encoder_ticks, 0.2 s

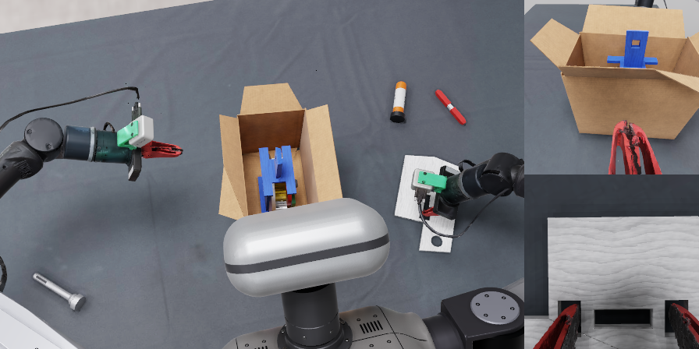R joints 6 104 -64 -18 -41 -21, 323 -378 13, 18 34 -92, 89 -45 0, 59. L joints -31 132 -88 -60 52 82, 450 141 256, -11 -92 -38, -99 11 1, 0. Camera -26 80 1287, 36 -8 -93, -22 -98 0
2111,3229,1319,1847,1582,1809,59,1693,3552,1049,1362,2643,2983,0

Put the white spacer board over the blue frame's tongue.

2111,3229,1319,1847,1582,1809,56,1693,3552,1049,1362,2643,2983,0
